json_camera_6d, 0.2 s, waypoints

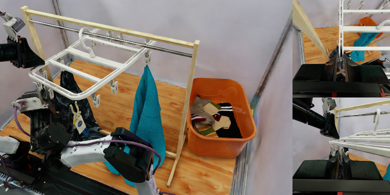R -333 -18 788, -17 -92 34, 98 -14 10, 9. L -386 -135 875, 66 -21 72, 74 31 -59, 18. Camera 962, 0 -71 -70
{"right": {"position": [-0.333, -0.018, 0.788], "rotation": [0.042, -0.352, -0.935, 0.985, -0.144, 0.098], "gripper": 0.009}, "left": {"position": [-0.386, -0.135, 0.875], "rotation": [0.101, -0.929, -0.357, 0.743, 0.309, -0.593], "gripper": 0.018}}

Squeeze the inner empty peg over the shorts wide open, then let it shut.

{"right": {"position": [-0.322, -0.023, 0.785], "rotation": [0.059, -0.347, -0.936, 0.986, -0.129, 0.110], "gripper": 0.009}, "left": {"position": [-0.386, -0.135, 0.875], "rotation": [0.100, -0.928, -0.358, 0.742, 0.309, -0.594], "gripper": 0.011}}
